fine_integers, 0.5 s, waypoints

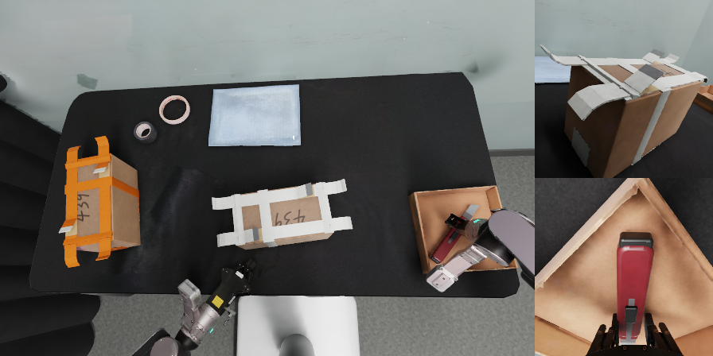R 396 -414 23, 18 -17 -97, 65 76 -1, 28. L 307 106 37, 78 -57 -26, -51 -82 28, 0. Camera 288 -4 863, 28 9 -96, 2 -100 -8
39575,-41400,2314,10010,27290,-1365,2782,30663,10610,3668,21051,-3601,14690,0

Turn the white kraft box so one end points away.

39953,-41501,8707,9984,27170,-1296,0,30637,10601,3664,21048,-3603,14695,0
